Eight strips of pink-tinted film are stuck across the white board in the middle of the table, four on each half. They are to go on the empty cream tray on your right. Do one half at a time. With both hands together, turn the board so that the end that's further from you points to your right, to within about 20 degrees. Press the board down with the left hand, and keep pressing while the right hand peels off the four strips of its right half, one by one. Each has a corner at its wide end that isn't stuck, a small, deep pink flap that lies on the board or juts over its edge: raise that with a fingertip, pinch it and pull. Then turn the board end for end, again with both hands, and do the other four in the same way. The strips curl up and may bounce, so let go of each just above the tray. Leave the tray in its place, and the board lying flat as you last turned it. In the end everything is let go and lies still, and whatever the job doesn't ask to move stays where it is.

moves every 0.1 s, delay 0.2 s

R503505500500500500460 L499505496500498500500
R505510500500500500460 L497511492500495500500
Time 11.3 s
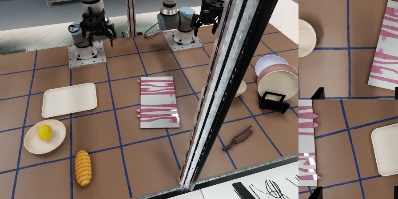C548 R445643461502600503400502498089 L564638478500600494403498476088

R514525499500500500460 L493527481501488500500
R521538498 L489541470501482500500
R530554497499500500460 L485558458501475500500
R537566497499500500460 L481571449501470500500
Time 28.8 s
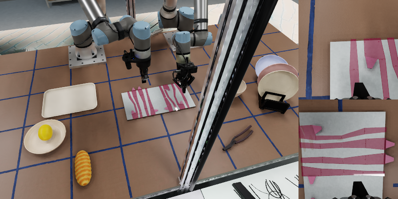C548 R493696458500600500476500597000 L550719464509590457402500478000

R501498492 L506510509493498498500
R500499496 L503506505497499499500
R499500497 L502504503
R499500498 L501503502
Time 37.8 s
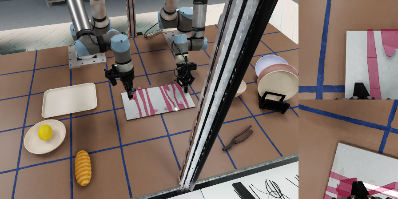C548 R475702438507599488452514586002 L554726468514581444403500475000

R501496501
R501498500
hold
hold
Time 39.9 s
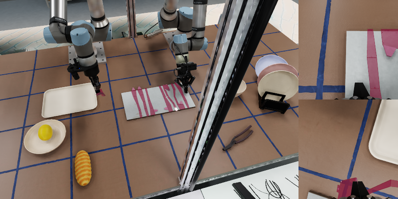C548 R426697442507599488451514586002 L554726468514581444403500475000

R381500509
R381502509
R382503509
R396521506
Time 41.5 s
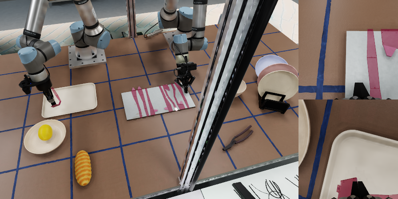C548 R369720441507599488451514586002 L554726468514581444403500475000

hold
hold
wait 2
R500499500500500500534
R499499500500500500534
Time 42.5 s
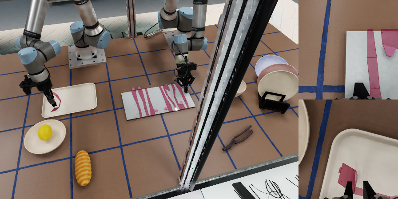C548 R369720441508599488452514586032 L554726468514581444403500475000

R501461500
R503444501
R523433508
R543428516
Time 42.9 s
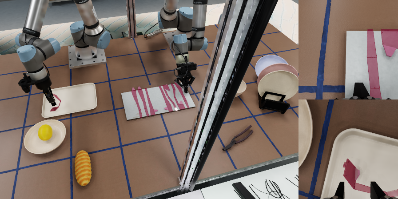C548 R369716441508599488452514586036 L554726468514581444403500475000

R568445525499502501500
R586463532499503501500
R599481536500505501500
R606494540500507500500
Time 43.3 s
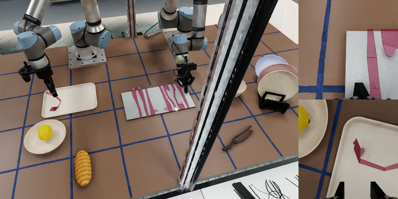C548 R380699445507599488452514587036 L554726468514581444403500475000

R609500541500508500500
R610503541500508500500
R610505541500509500500
R610505542500509500500
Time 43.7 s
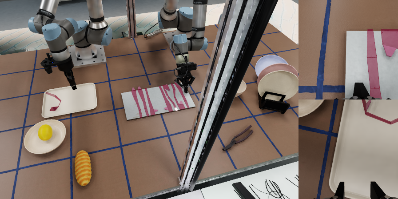C548 R406697454507599488457514589036 L554726468514581444403500475000

R611506542500509500500
R611506542499509500500
R611506542499509500500
R611507542499509500500
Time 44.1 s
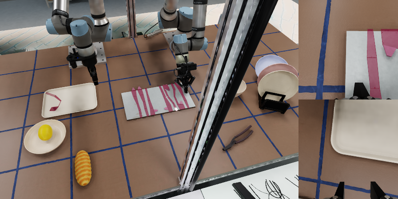C548 R430698462506599487463514592036 L554726468514581444403500475000

R607518540499509500500
R604529538500509500500
R581548530500507500500
R560563522500506501500
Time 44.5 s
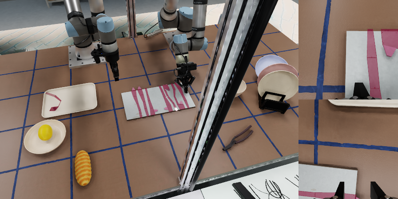C548 R460702473505599487471514595036 L554726468514581444403500475000

R537560514500504501500
R520554508500503501500
R510537504
R504523502
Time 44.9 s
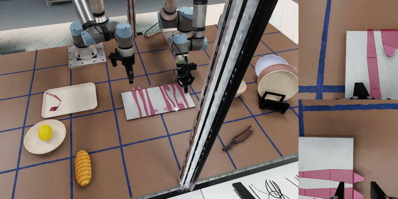C548 R473713478504599487475514596036 L554726468514581444403500475000

R501513501
R500506500
R500503500
hold
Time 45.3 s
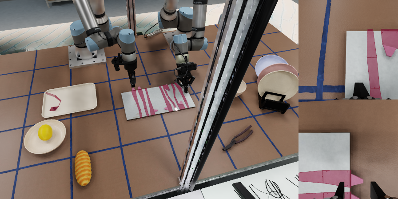C548 R475720479503599487476514596036 L554726468514581444403500475000

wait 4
R501506498
R502512497
R502517496
R501520496
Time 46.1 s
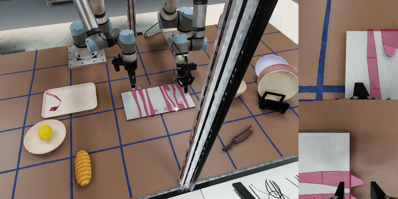C548 R475721479503599487476514596036 L554726468514581444403500475000

R501517496
R501514496
R501509495
R501505495
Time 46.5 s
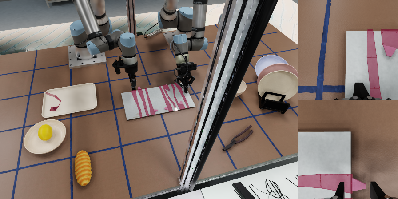C548 R475726478503599487476514596036 L554726468514581444403500475000

R501503494
R501501493
R501498494
R501496494
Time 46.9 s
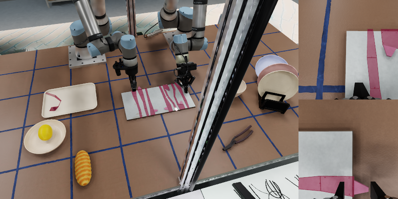C548 R475727477503599487476514596036 L554726468514581444403500475000

R501494495
R501493495
R501492494
R501491493
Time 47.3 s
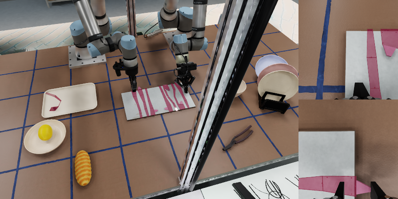C548 R476727476503599487476513596036 L554726468514581444403500475000

R501491492
R501492492
R501493492
R501495492
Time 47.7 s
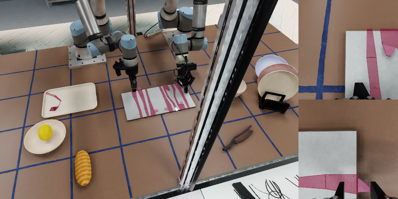C548 R476725474503599487476514596036 L554726468514581444403500475000

R500497498
R499499503
R498502507
R497504511
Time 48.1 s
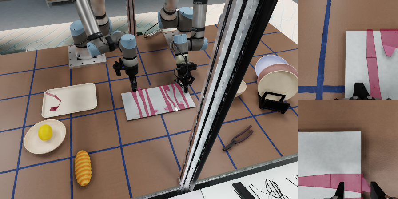C548 R476724473503599487476514596036 L554726468514581444403500475000

R498504509
R499502506
R500501504
hold
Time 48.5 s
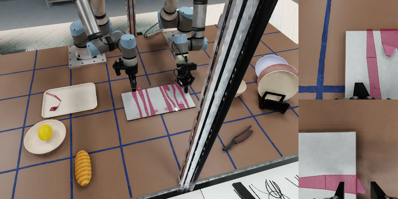C548 R475725475503599487476514596036 L554726468514581444403500475000

hold
hold
hold
R500499500500500499464
R500499500500500499464
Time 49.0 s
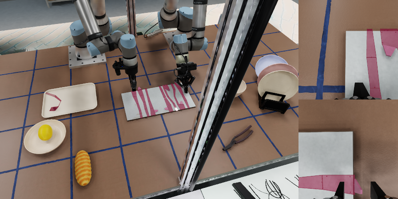C548 R475726476503599487476514596036 L554726468514581444403500475000

R500499499500500499464
hold
R499500499500500500479
R499500499500500500494
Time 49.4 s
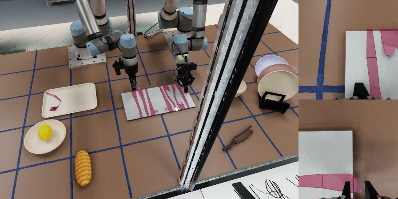C548 R476725476504599487476514596013 L554726468514581444403500475000

R499497500
R499495500
R500490499
R501487497
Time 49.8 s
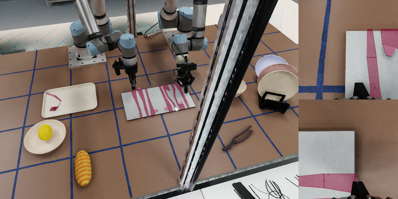C548 R475725476504599487476514596002 L554726468514581444403500475000

R502475493
R503463489
R504449485
R505438482
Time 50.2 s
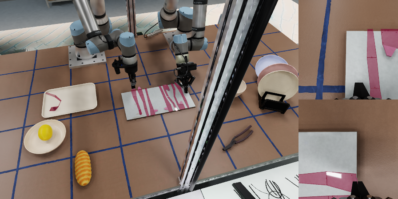C548 R476721475504599487476514596002 L554726468514581444403500475000

R505430480
R505426478
R505428479
R505432480
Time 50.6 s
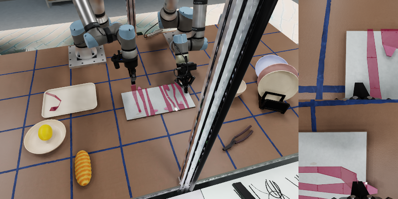C548 R477706470504599487476514596002 L554726468514581444403500475000

R504445485
R504457488
R503472493
R502483496
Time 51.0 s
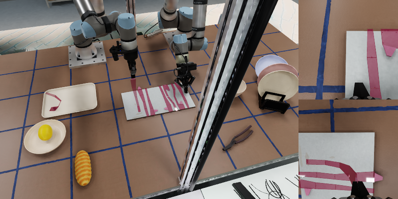C548 R477692466504599487476514596002 L554726468514581444403500475000

R501491498
R501495499
R501497500
hold
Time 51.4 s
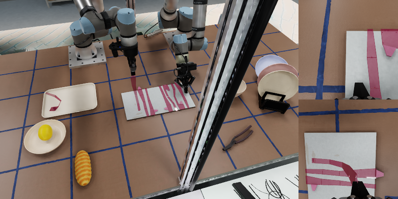C548 R478687465504599487476514596002 L554726468514581444403500475000

hold
hold
hold
hold
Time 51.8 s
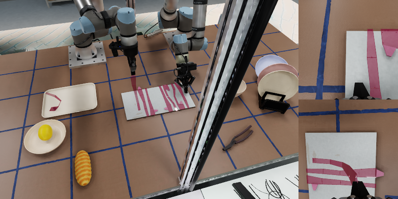C548 R478687465504599487476514596002 L554726468514581444403500475000

R493499500
R486498500 L501502501
R465493500 L501502501
R445489499 L501502501
R422484499 L500502501
R405481499 L500502501
R394481499 L500502501
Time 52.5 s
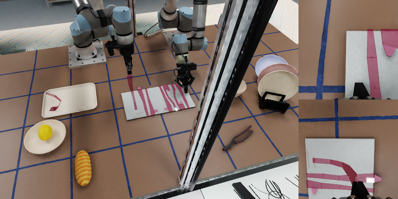C548 R469684465504599486476514596002 L554726468514581444403500475000

R387482500 L500502501
R383485500 L500502501
R381487500 L501502501
R380490500 L501502501
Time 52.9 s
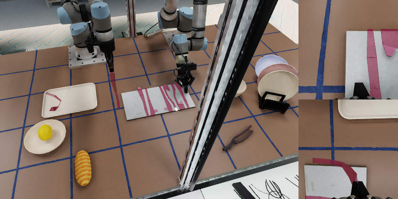C548 R447680464504599486476514596002 L554726468514581444403500475000

R380491500 L501502501
R380493501 L500502501
R380493501 L500502501
R380498501 L500502501
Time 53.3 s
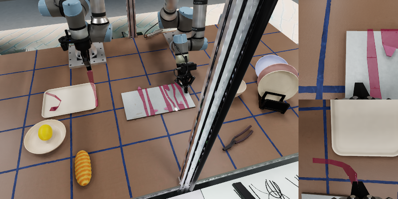C548 R415677463504599486476514596002 L554726468514581444403500475000

R380502502 L500502501
R394525503 L500502501
R407548505 L501502501
R434574509 L501502501
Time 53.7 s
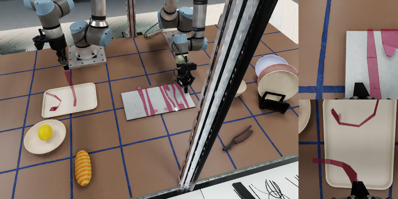C548 R386676463504599486476514596002 L554726468514581444403500475000

R456594513 L501502501
R473598519 L500502501
R484597525 L500502501
R490579524 L500502501
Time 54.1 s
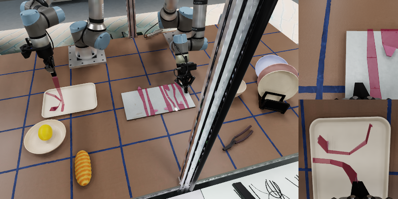C548 R372691465504599486476514596002 L554726468514581444403500475000

R493561522 L500502501
R496540516 L500502501
R497524510 L501502501
R498513506 L501502501
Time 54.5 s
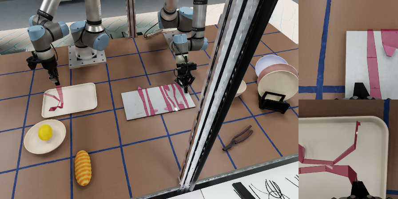C548 R369712471504599486476514596002 L554726468514581444403500475000

R499506503 L501502501
R499503502 L500502501
R500502501 L500502501
L500502501
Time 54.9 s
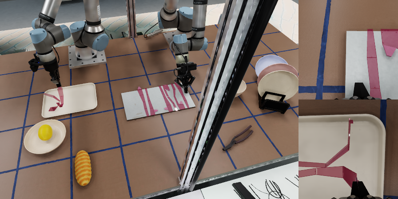C548 R368715472504599486476514596002 L554726468514581444403500475000

L500502501
L500502501
L501502501
L501502501
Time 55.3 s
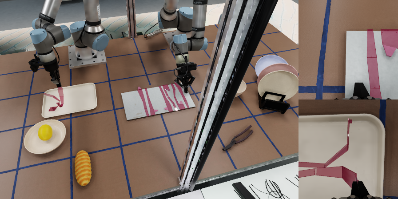C548 R368716472504599487476514596002 L554726468514581444403500475000

R500499500500500500534 L501502501
R500498500500500500534 L500502501
R500496500500500500534 L500502501
R500494500500500500534 L500502501
R499488500499500500520 L500502501
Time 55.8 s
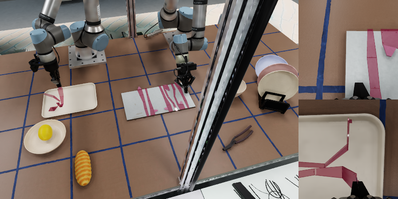C548 R368716472504599487476514596016 L554726468514581444403500475000

R499482500 L500502501
R504464500 L501502501
R510447501 L501502501
R536444503 L501502501
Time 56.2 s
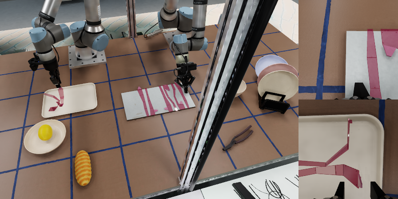C548 R368712472504599486476514596036 L554726468514581444403500475000

R561446505 L500502501
R585462507 L500502501
R600478509 L500502501
R609490510 L500502501
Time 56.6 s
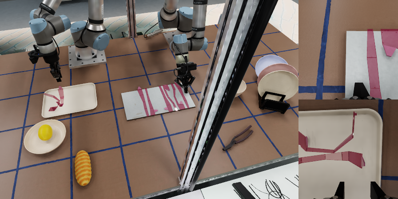C548 R375701472504599486476515596036 L554726468514581444403500475000

R614498511 L500502501
R616502511 L501502501
R617505511 L501502501
R618505511 L501502501
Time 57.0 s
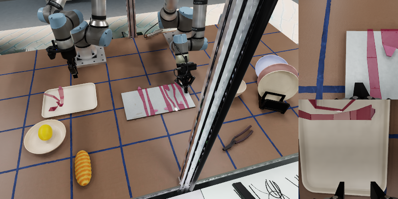C548 R404697474504599486476515596036 L554726468514581444403500475000

R618505511 L500502501
R619506511 L500502501
R619506511 L500502501
R619506511 L500502501
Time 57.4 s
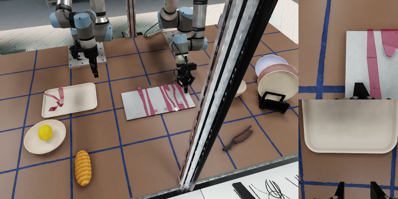C548 R429698476504599486476514596036 L554726468514581444403500475000

R619507511 L500502501
R615519511 L501502501
R611531511 L501502501
R587549509 L501502501
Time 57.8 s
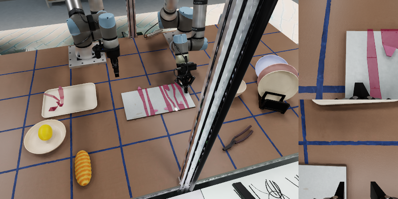C548 R460700479504599486476514596036 L554726468514581444403500475000

R564564507 L500502501
R539561505 L500502501
R522554503 L500502501
R511537502 L500502501
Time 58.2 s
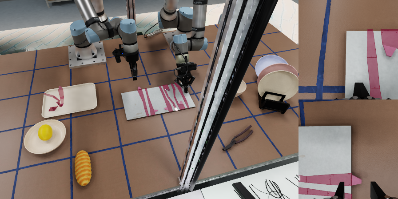C548 R480712480504599486476515596036 L554726468514581444403500475000

R505523502 L500502501
R502513501 L501502501
R501506501 L501502501
R500503501 L501502501
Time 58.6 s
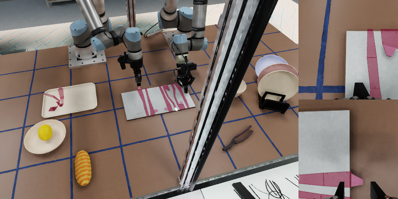C548 R483720481504599486476515596036 L554726468514581444403500475000

L500502501
L500502501
L500502501
L500502501
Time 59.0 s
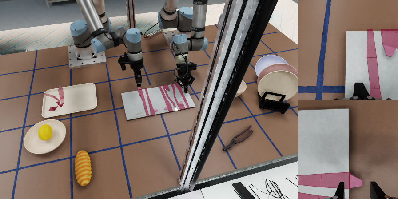C548 R483721481504599486476515596036 L554726468514581444403500475000

L500502501
R502505498 L501502501
R503511496 L501502501
R503516495 L501502501
R503520495 L500502501
R503517495 L500502501
R502514495 L500502501
